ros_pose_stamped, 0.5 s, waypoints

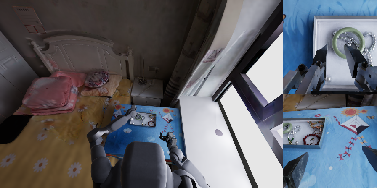R 421 -203 185, 81 14 -57, 15 -99 -3, 88. L 636 123 97, 47 -4 -88, -6 -100 1, 28. Camera -42 10 1292, 64 4 -76, 9 -100 2
right_pose: {position: {x: 0.4213, y: -0.2029, z: 0.1848}, orientation: {x: -0.884, y: -0.061, z: -0.460, w: 0.048}}
right_gripper: {position: 0.0882}
left_pose: {position: {x: 0.6363, y: 0.1226, z: 0.0969}, orientation: {x: 0.969, y: -0.027, z: 0.244, w: 0.012}}
left_gripper: {position: 0.0284}

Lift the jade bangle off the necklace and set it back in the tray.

left_pose: {position: {x: 0.6573, y: 0.1186, z: 0.0664}, orientation: {x: 0.978, y: -0.026, z: 0.209, w: 0.005}}
left_gripper: {position: 0.0276}
